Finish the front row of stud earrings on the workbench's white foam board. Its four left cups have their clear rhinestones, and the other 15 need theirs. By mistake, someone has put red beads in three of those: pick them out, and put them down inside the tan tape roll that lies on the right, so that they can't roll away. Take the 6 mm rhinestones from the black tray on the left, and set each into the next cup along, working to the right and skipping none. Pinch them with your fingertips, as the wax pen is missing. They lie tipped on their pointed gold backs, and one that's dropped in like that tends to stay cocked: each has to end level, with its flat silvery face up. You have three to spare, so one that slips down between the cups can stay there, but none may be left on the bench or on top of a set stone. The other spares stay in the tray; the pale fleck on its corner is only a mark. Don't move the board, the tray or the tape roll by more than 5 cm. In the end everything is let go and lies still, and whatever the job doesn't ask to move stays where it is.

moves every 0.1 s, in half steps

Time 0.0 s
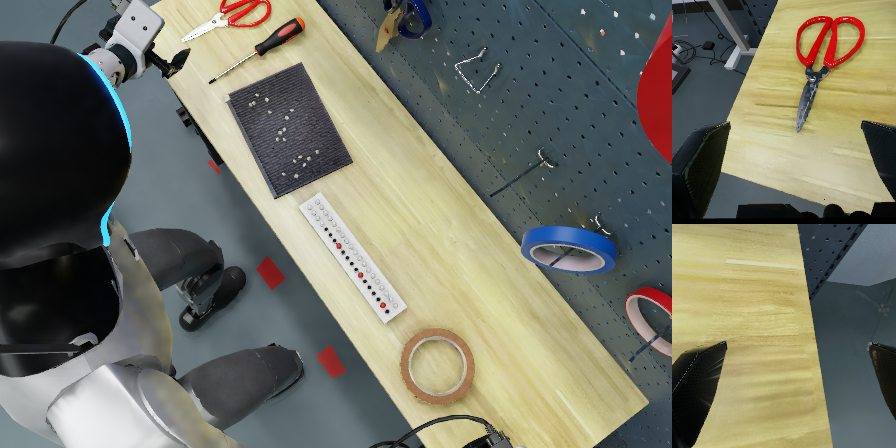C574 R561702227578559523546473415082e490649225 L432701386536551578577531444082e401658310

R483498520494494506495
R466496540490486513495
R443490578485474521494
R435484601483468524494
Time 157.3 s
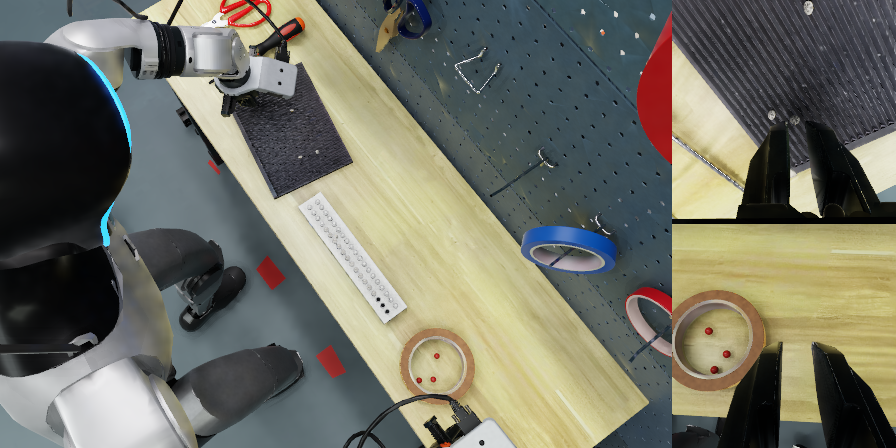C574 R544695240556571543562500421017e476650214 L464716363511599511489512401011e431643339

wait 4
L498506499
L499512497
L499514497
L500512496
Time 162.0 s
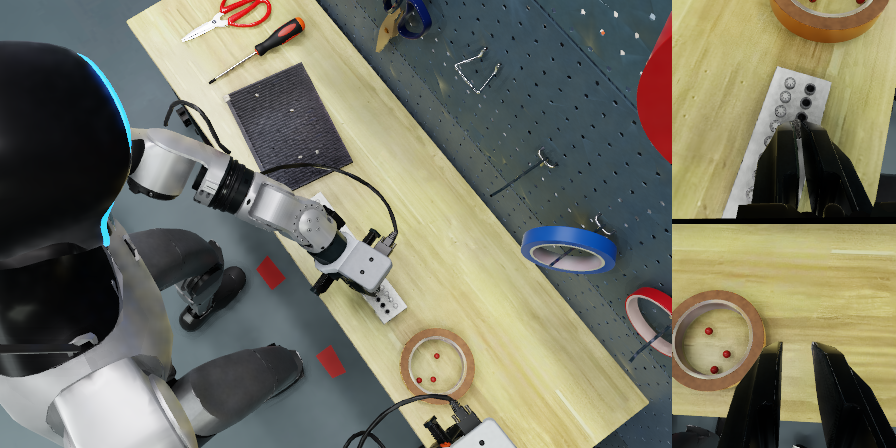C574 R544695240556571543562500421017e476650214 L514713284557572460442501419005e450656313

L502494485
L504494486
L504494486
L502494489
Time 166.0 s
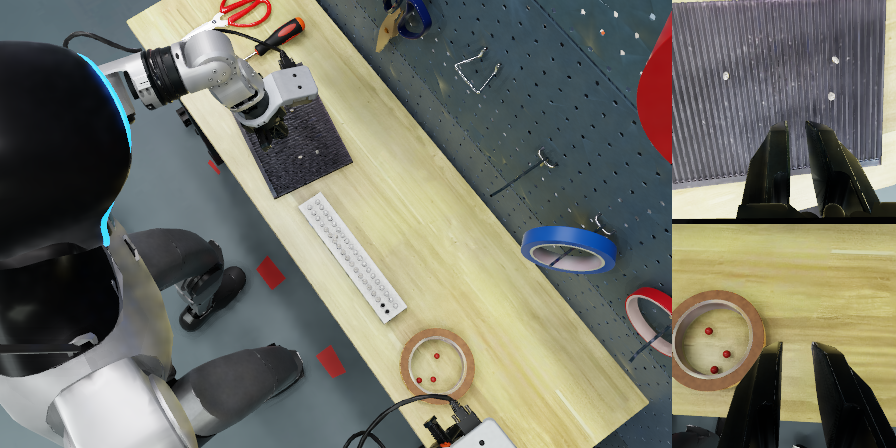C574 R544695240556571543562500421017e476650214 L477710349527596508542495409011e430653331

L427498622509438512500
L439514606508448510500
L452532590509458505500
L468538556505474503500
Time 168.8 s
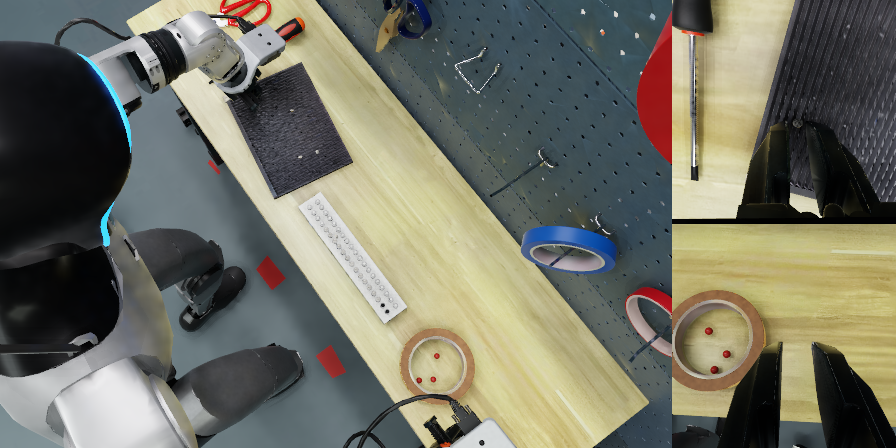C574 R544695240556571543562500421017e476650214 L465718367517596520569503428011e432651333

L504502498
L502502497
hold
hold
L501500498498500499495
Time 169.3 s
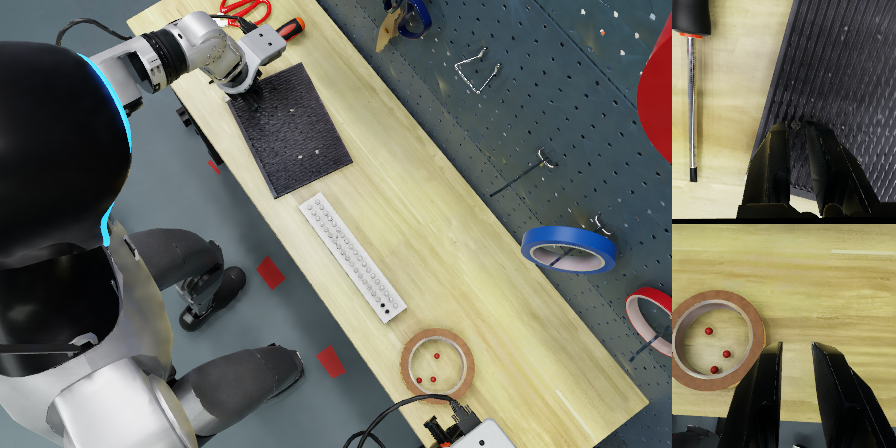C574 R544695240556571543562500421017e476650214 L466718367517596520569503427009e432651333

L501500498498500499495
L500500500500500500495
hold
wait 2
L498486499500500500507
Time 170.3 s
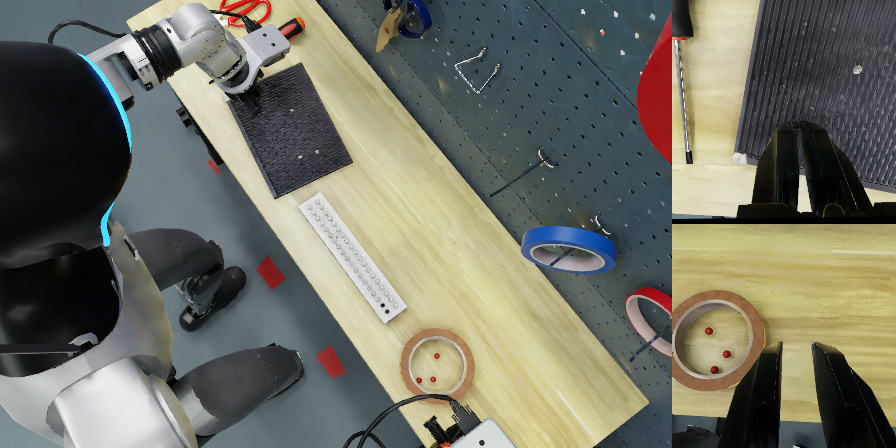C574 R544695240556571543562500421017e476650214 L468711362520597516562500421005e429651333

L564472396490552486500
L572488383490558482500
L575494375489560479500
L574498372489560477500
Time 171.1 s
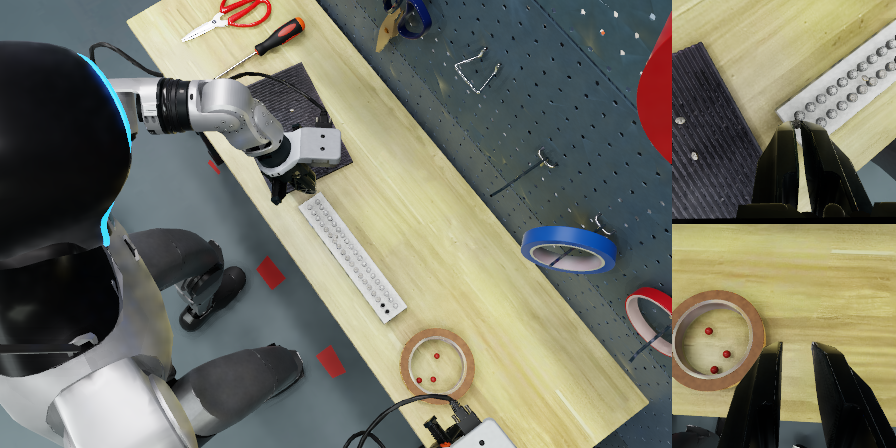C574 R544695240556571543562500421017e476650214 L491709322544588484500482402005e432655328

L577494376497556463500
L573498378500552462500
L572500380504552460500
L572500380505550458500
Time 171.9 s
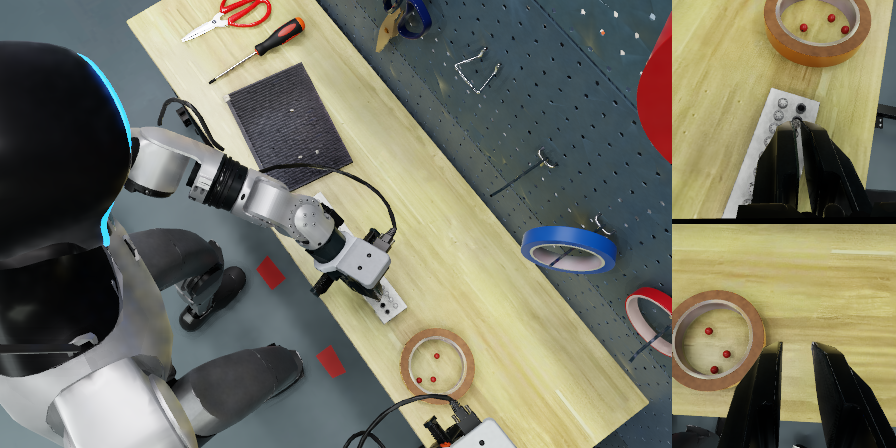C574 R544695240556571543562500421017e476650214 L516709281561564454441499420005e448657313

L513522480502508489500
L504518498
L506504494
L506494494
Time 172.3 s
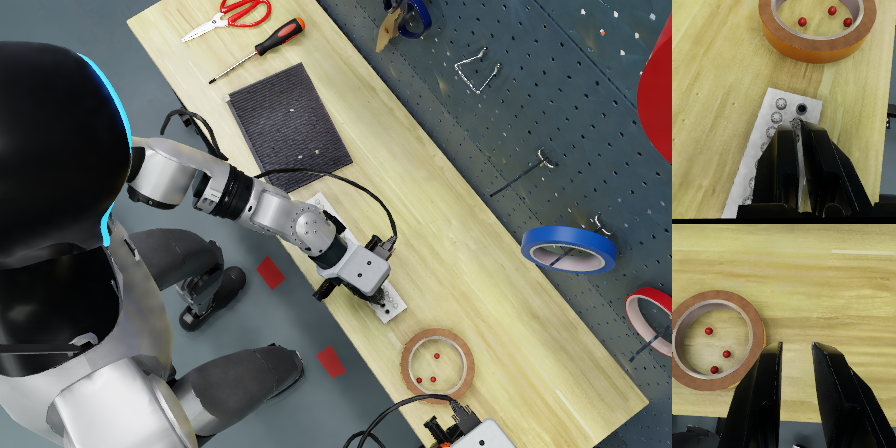C574 R544695240556571543562500421017e476650214 L516713281562564454440501420005e450657310

L504494493
L504492490
L504492490
L504494493
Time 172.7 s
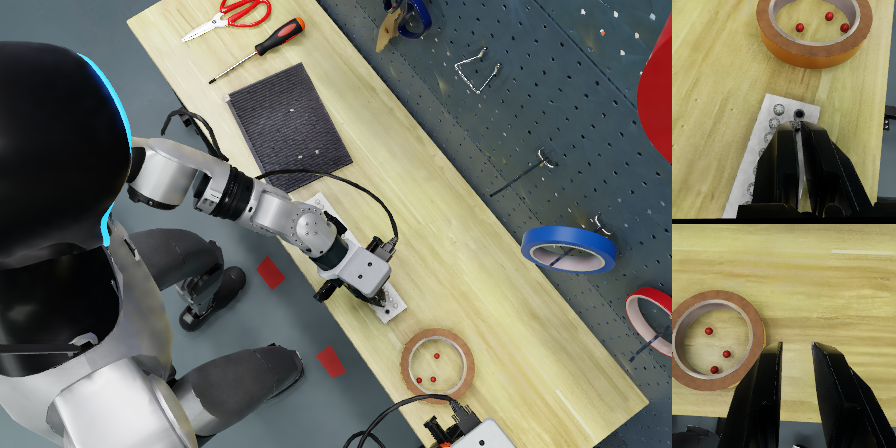C574 R544695240556571543562500421017e476650214 L517712280562563453439501421005e450657310

hold
hold
hold
hold
L500506500
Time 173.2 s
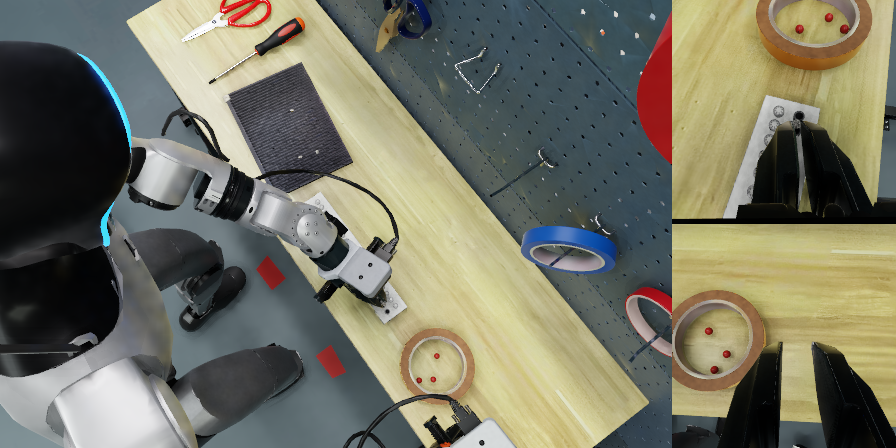C574 R544695240556571543562500421017e476650214 L517712280562563453439501421005e450657310

L500512500
L500516500
L501512503
L501506503
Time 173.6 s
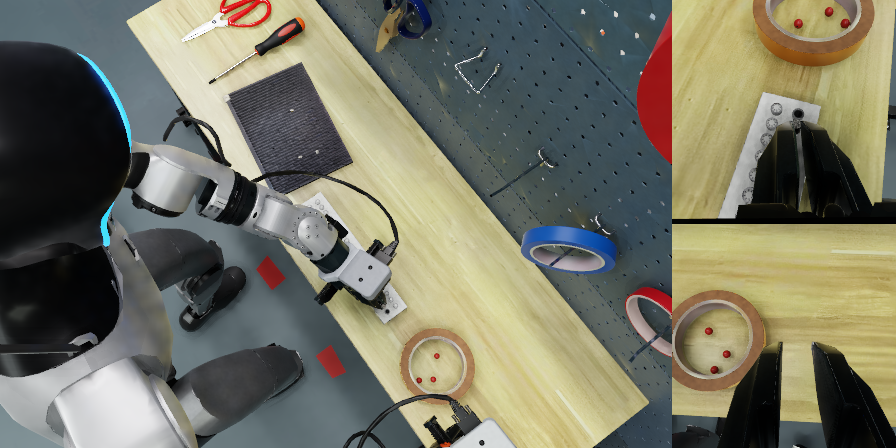C574 R544695240556571543562500421017e476650214 L517714279562563453439501421005e452656308

L500502504
hold
hold
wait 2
L499500502502500501514
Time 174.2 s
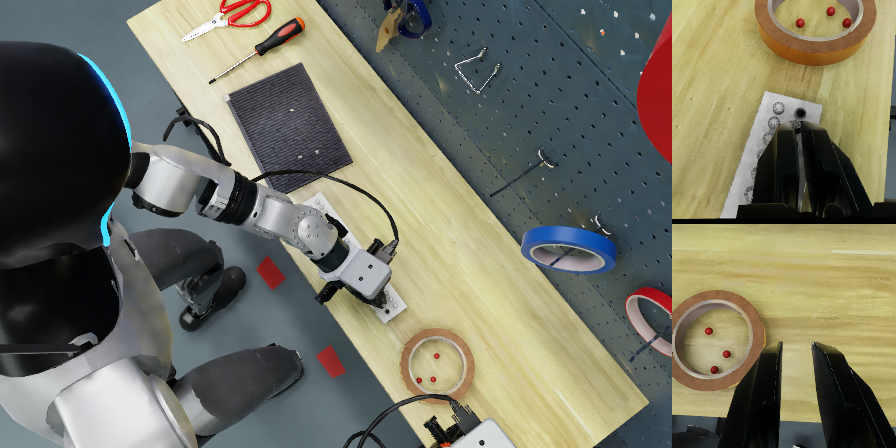C574 R544695240556571543562500421017e476650214 L517714280562563453439502421007e452656308

L499500502502500501506
hold
L497504501
hold
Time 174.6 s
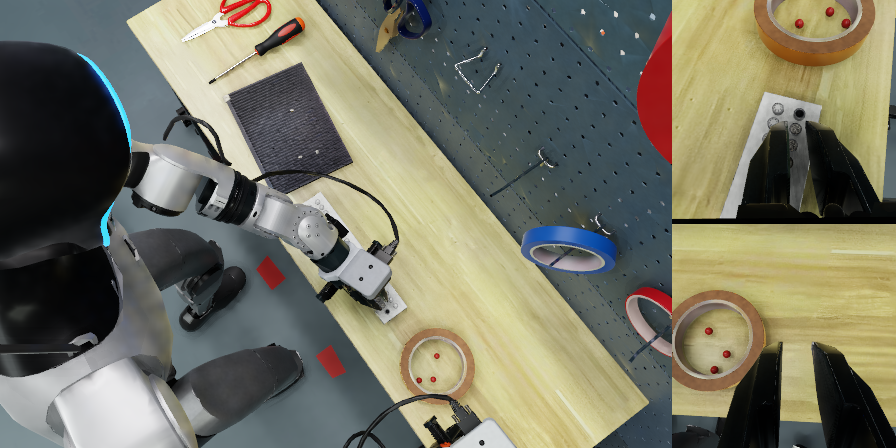C574 R544695240556571543562500421017e476650214 L517714280562563453439501421011e452656308

hold
hold
L500486500
L500472500
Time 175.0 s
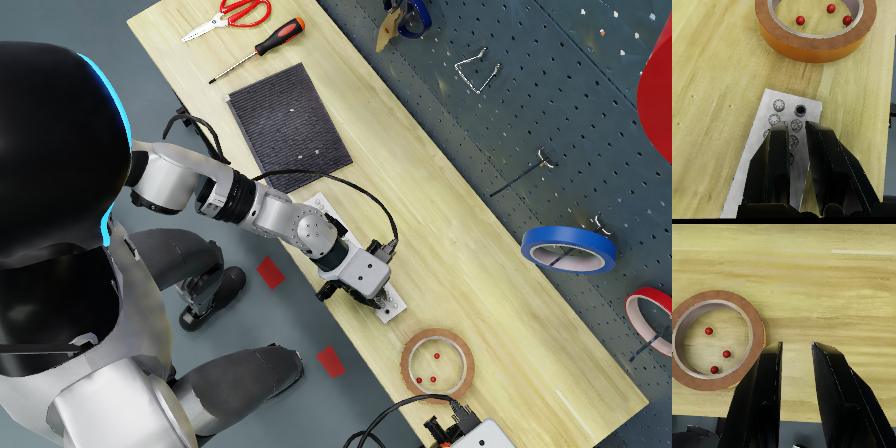C574 R544695240556571543562500421017e476650214 L517714280562564454439502421011e451656310

L491464523500496507500
L483466543502490515500
L466476582504480528500
L455486611508472536500
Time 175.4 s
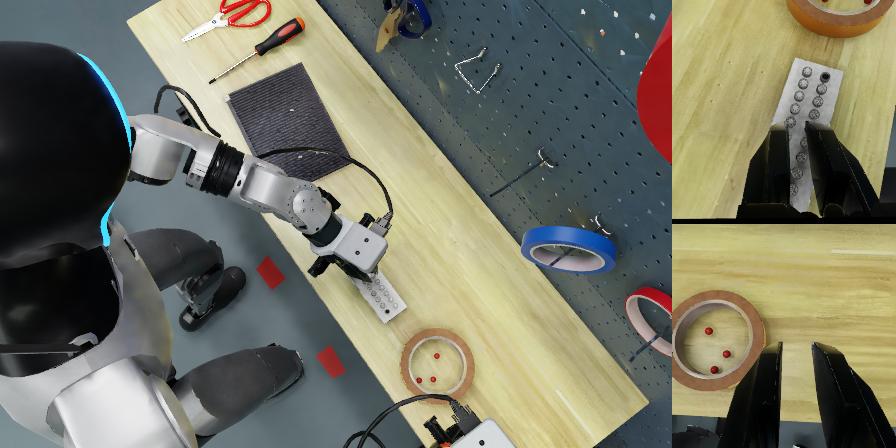C574 R544695240556571543562500421017e476650214 L512710292557573462445500417011e446656319

L447492625511466540500
L447490625512464538500
L450488627513464536500
L451488629516462536500
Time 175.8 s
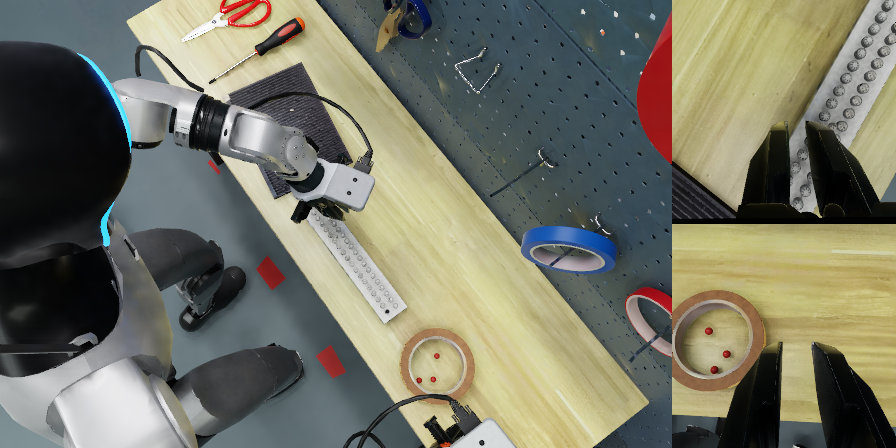C574 R544695240556571543562500421017e476650214 L502710315544588481463498407011e442652328

L448492635517460534500
L448492637518460532500
L455514618515464526500
L463532595511470521500
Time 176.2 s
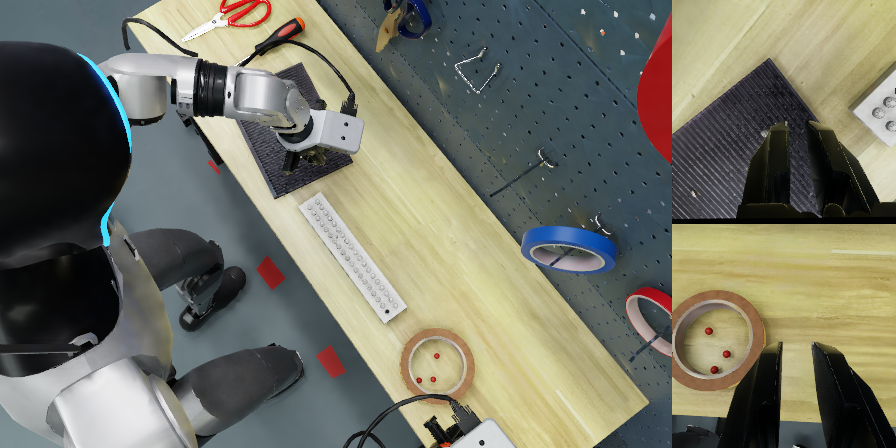C574 R544695240556571543562500421017e476650214 L493711337529596499483504401011e443648332

L478538555505482510500
L494530529503492502500
L503514511
L502504508
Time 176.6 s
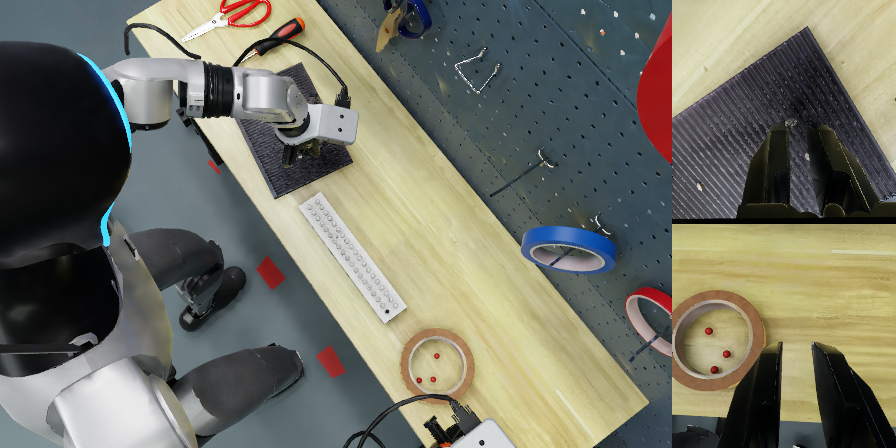C574 R544695240556571543562500421017e476650214 L491716341526596502488505401011e444648331

L500498507
L501498506
L501498506
L500498504
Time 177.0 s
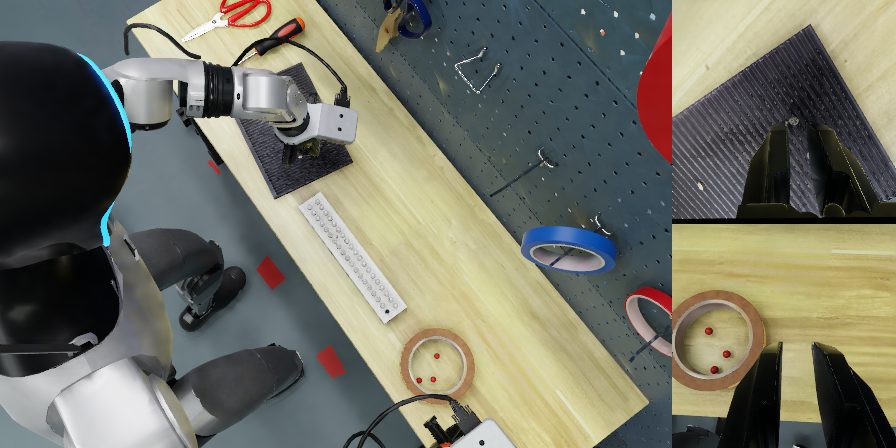C574 R544695240556571543562500421017e476650214 L491716342526596502489505401011e444648331

L501498503
L502498504
L501498503
hold
hold
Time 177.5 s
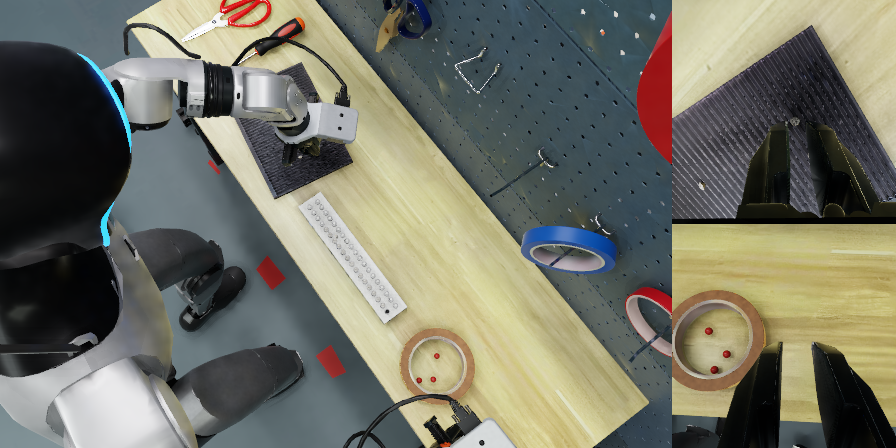C574 R544695240556571543562500421017e476650214 L491716342526596502489505401011e444648331

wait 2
L500504500
L500512500
L500516500
L502512497
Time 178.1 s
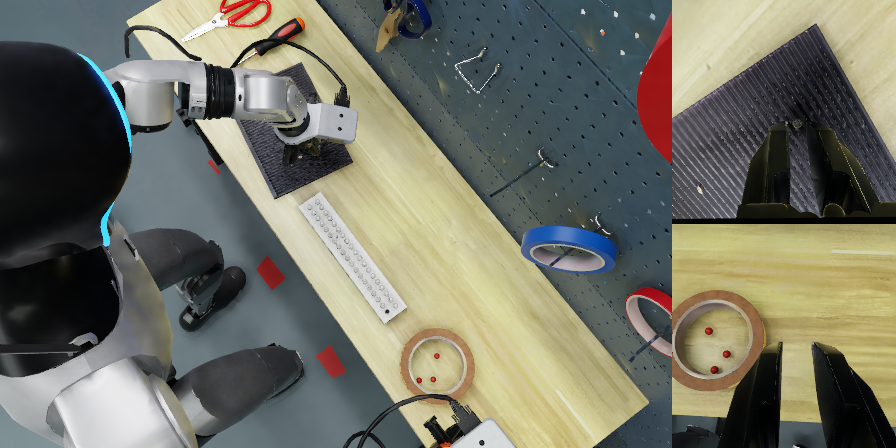C574 R544695240556571543562500421017e476650214 L491717342527596502490505401011e445648330

L501506498
hold
hold
hold
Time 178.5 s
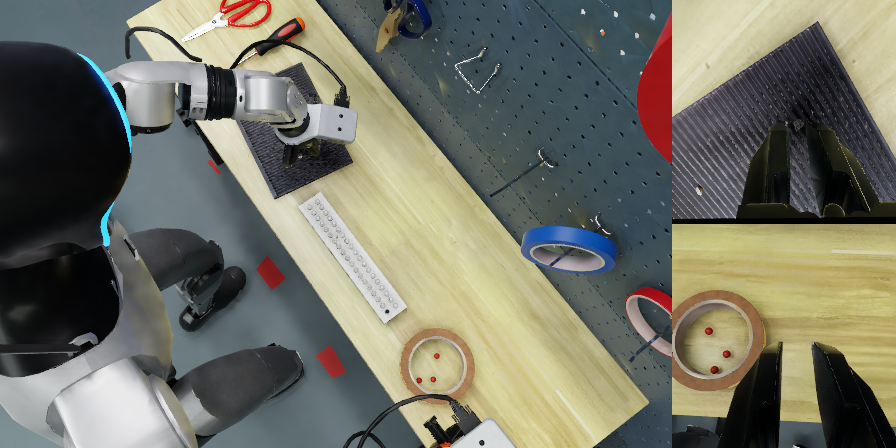C574 R544695240556571543562500421017e476650214 L491718342527596502490505401011e445649330

L502500497
hold
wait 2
L500500500500500500495
L500500500500500500495
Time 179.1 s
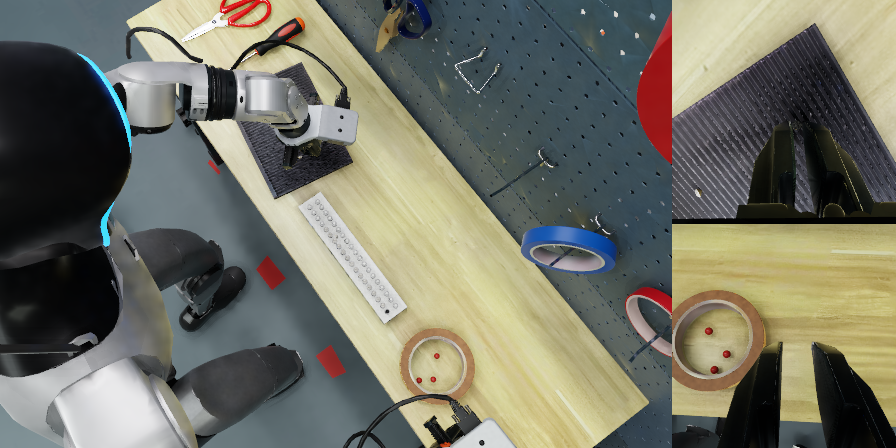C574 R544695240556571543562500421017e476650214 L491718342527596502489505401006e445649330

L500500500500500500495
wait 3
L500500500500500500507
L500486500
L500472500
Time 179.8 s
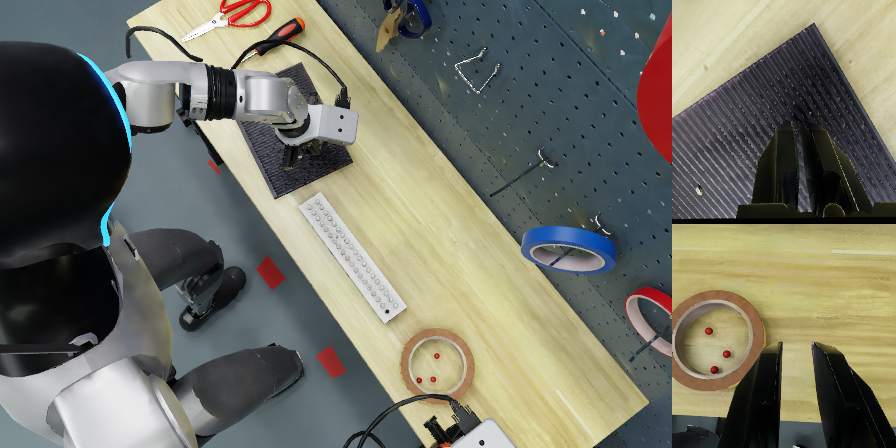C574 R544695240556571543562500421017e476650214 L491717342526596502488506401005e445648330

L512452470496506495500
L524442442490512489500
L540458398482522480500
L550480373479528473500
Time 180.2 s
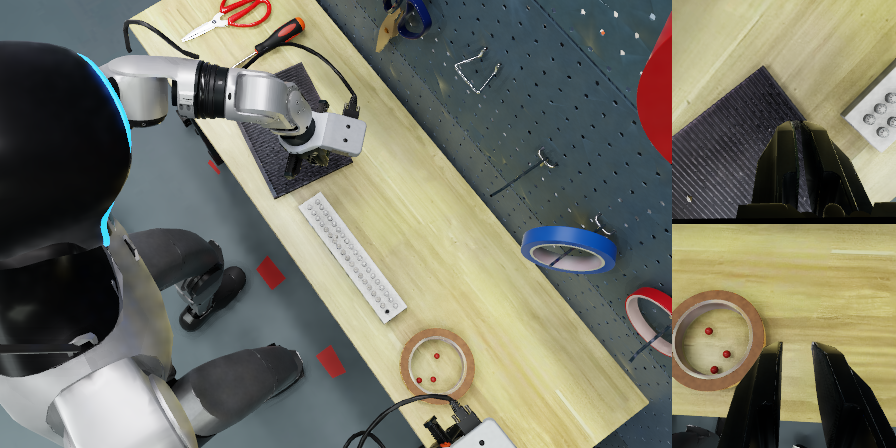C574 R544695240556571543562500421017e476650214 L496710331533594495479502402005e443649331

L557492359479530466500
L562494357478532463500
L563496356479532461500
L564496358481532458500
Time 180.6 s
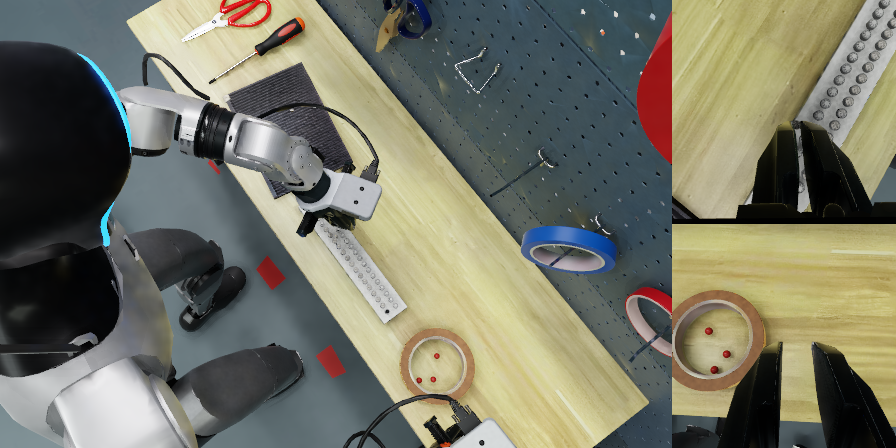C574 R544695240556571543562500421017e476650214 L507709305549583474460495408005e444654324

L557502366485528460500
L558500360484528457500
L549504382489524465500
L536508407492518471500
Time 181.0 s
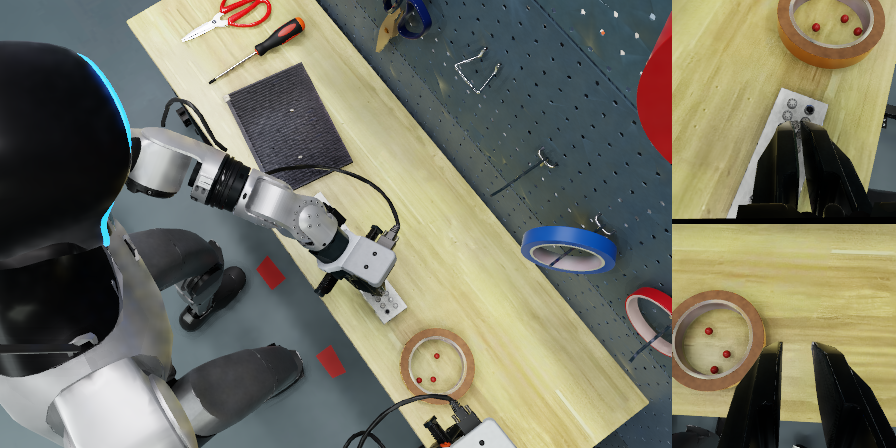C574 R544695240556571543562500421017e476650214 L517709282562567459446498416005e449657313

L519518450495510485500
L506528483497504493500
L499522497
L497510493
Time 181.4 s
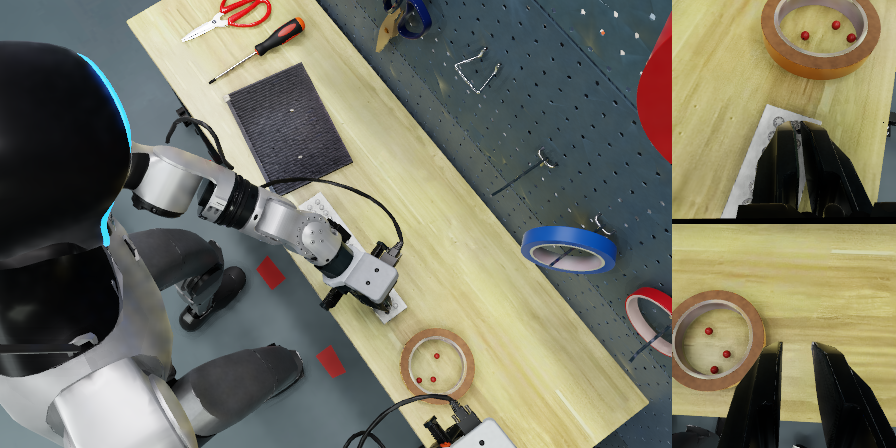C574 R544695240556571543562500421017e476650214 L519712278563564457444500417005e452656308

L498500492
L499496490
L499498490
L499498490
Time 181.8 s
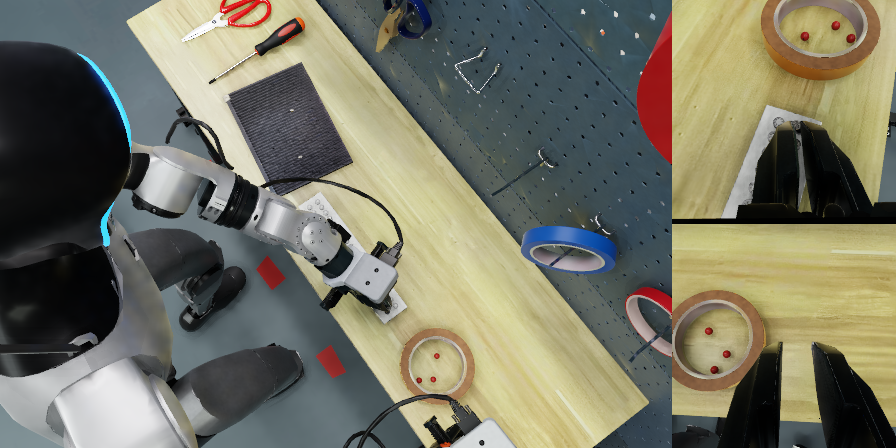C574 R544695240556571543562500421017e476650214 L519712278564564456443500418005e452656308

L499500494
L499500494
L498500496
hold
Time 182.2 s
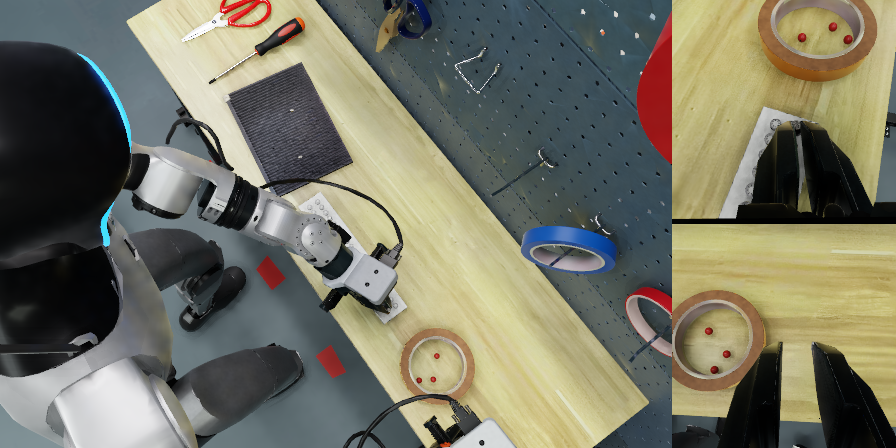C574 R544695240556571543562500421017e476650214 L519712277563563456443500418005e452656307

hold
hold
hold
L499506502
L501512503
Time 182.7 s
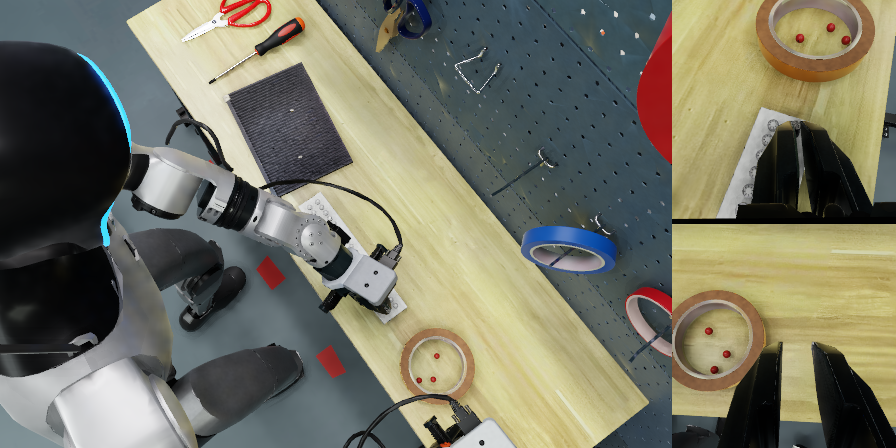C574 R544695240556571543562500421017e476650214 L518713277563563456443500418005e452656307

L499518502
L501512503
L503504502
L503500502
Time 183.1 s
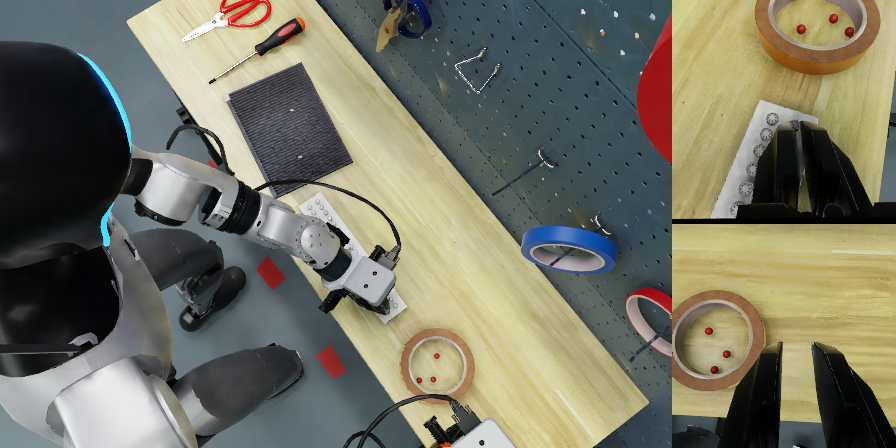C574 R544695240556571543562500421017e476650214 L518715277563563456443499418005e453656305

hold
hold
hold
L502498501503500499514
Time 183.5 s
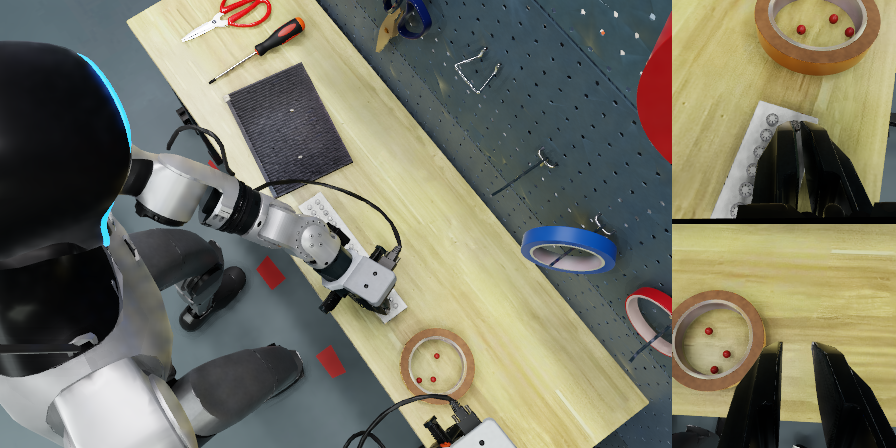C574 R544695240556571543562500421017e476650214 L518715277563563456443499418007e453655305

L502498501503500499506
hold
L498502503
L498502503
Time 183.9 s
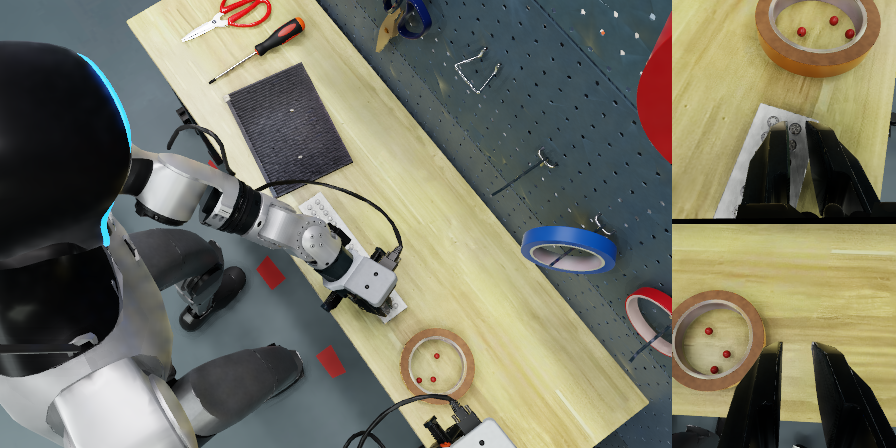C574 R544695240556571543562500421017e476650214 L519714277563563456443500418011e453655305

hold
hold
L498488499
L500472500
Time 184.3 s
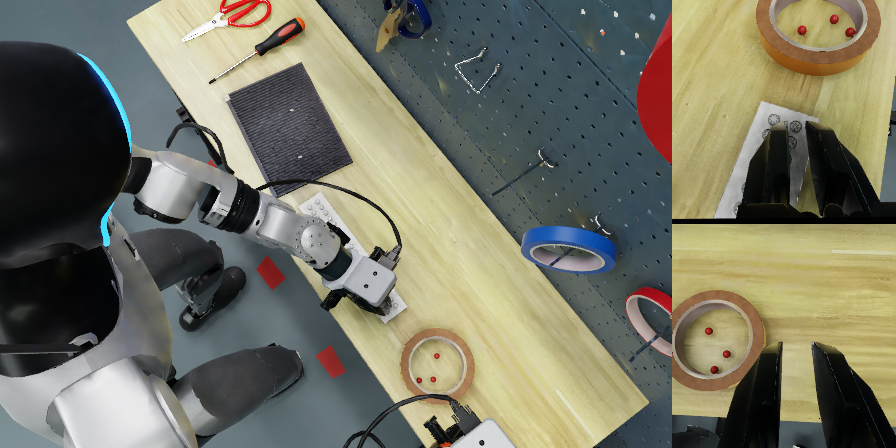C574 R544695240556571543562500421017e476650214 L518714278563564457443501418011e451656307

L483452520498494503500
L468438537497488505500
L441454576499476509500
L431462582498470511500
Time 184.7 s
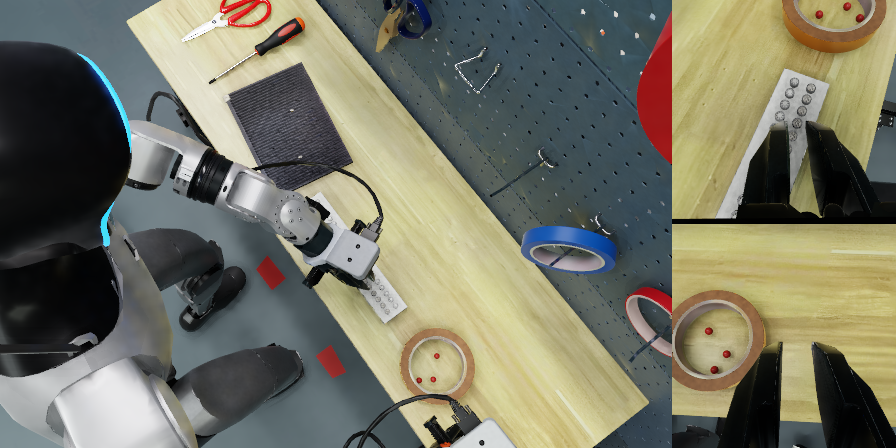C574 R544695240556571543562500421017e476650214 L510708289564568464451500413011e441658318

L419480608500464512500
L422480612501462510500
L425470614501462506500
L426464616501460506500
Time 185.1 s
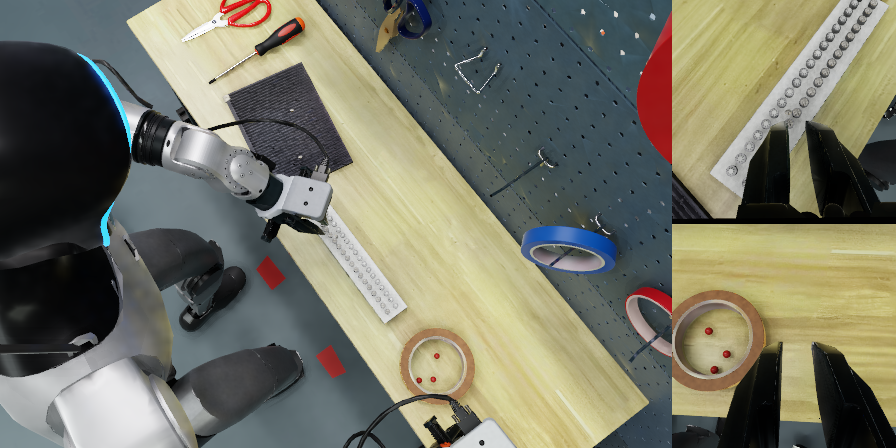C574 R544695240556571543562500421017e476650214 L494707309564575481472500404011e423657326

L424460620502460504500
L427456619502460501500
L440462602500466500500e432470507
L453468584499472497500e448476501
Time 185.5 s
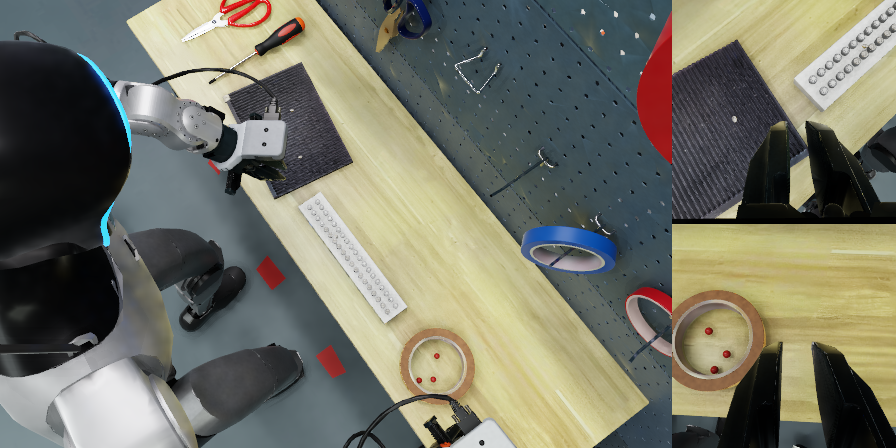C574 R544695240556571543562500421017e476650214 L480702328563577496493501400011e410651330

L479476553500484496500
L492484528501492498500
L503488511
L499494509
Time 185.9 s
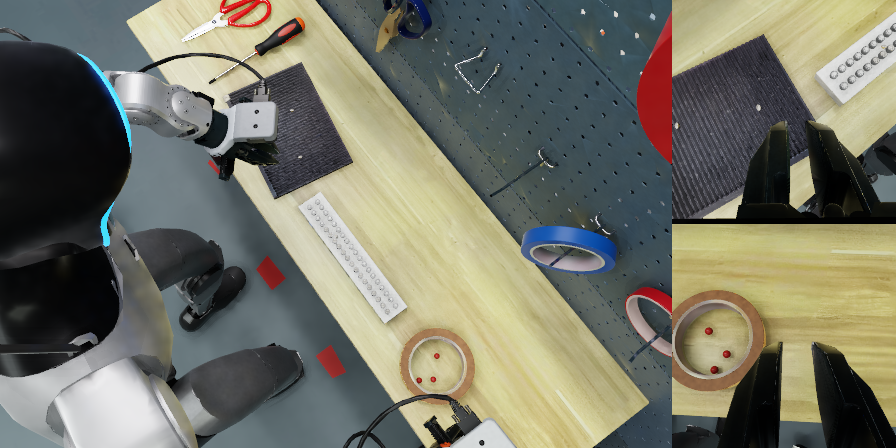C574 R544695240556571543562500421017e476650214 L478700332564577499497501400011e407650330

L499496509
L499496509
L499498506
L500500504
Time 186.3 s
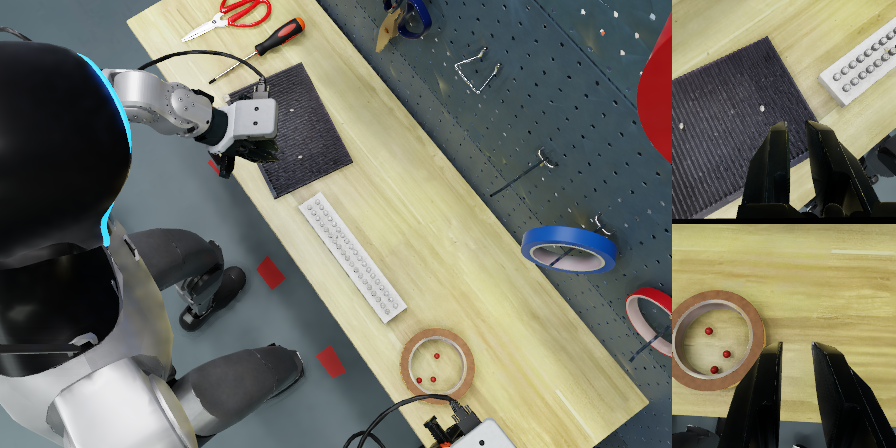C574 R544695240556571543562500421017e476650214 L478700332564577499498501400011e407649330

hold
hold
hold
hold
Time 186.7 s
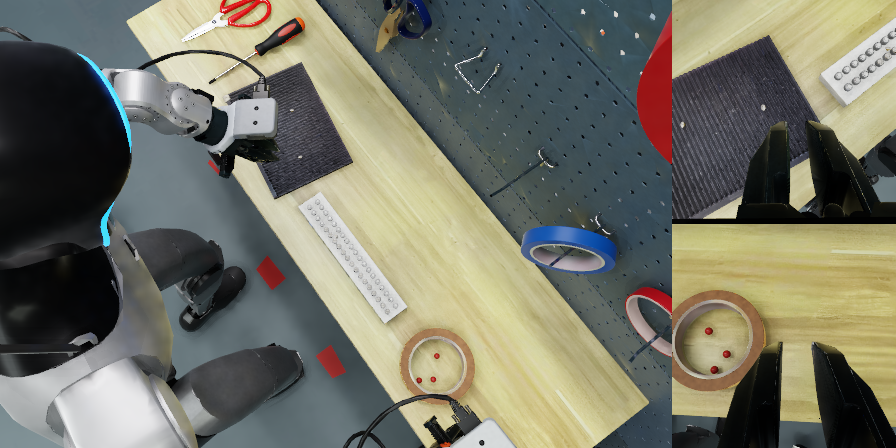C574 R544695240556571543562500421017e476650214 L478700333564577499498501400011e407649330

hold
hold
hold
hold
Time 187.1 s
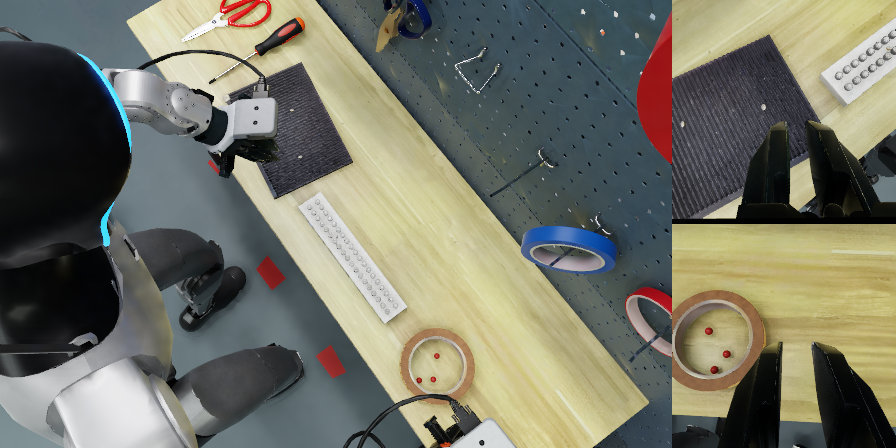C574 R544695240556571543562500421017e476650214 L478700333564577500498501400011e407649330

hold
hold
hold
hold
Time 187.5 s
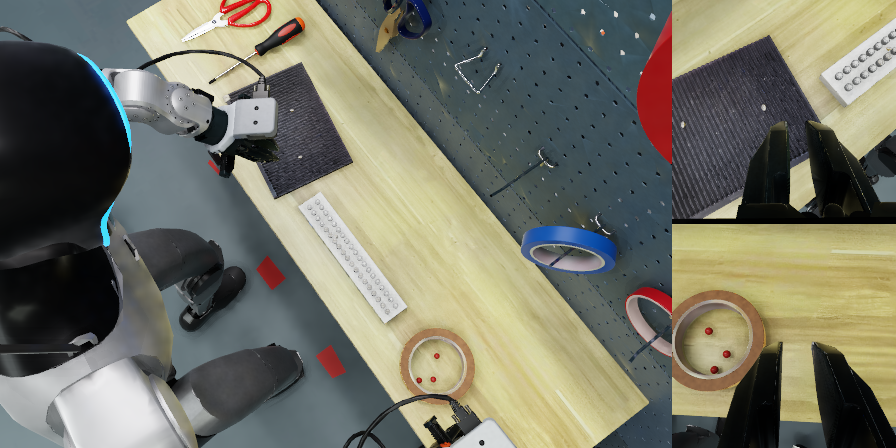C574 R544695240556571543562500421017e476650214 L478700333564577500498501400011e407649330

hold
hold
hold
hold
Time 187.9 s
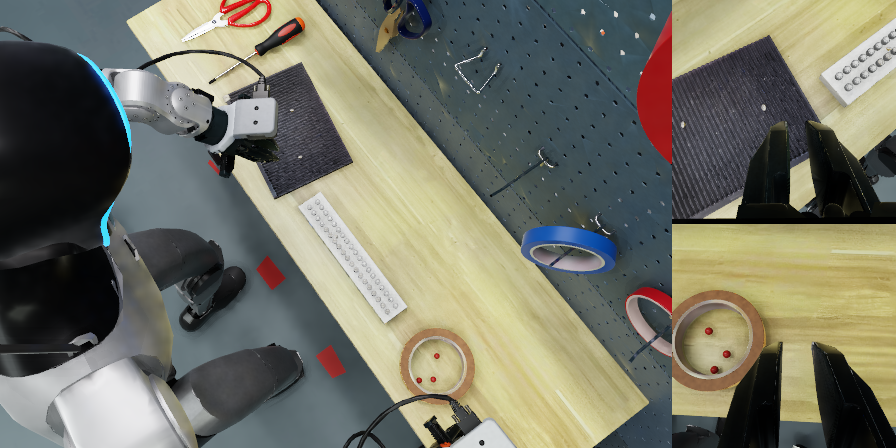C574 R544695240556571543562500421017e476650214 L478700333564577500498501400011e407649330

done
